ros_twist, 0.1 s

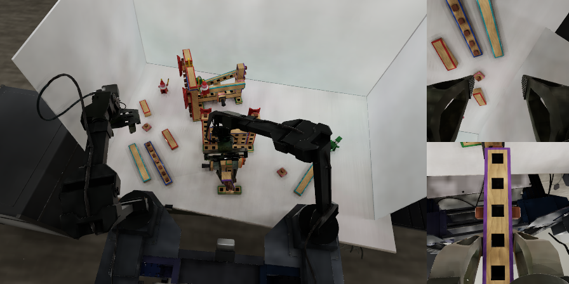R 132 -3 171, -76 -16 -64, 6 -98 17, 31. L 246 374 251, 14 12 -98, -30 95 7, 55. Camera -197 31 996, 50 3 -87, 7 -100 1

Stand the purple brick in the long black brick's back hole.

right_twist: {linear: {x: -0.002, y: -0.001, z: -0.008}, angular: {x: 0.00, y: 0.00, z: 0.00}}
right_gripper: {position: 0.000}
left_twist: {linear: {x: 0.000, y: 0.000, z: 0.000}, angular: {x: 0.00, y: 0.00, z: 0.00}}
left_gripper: {position: 0.055}
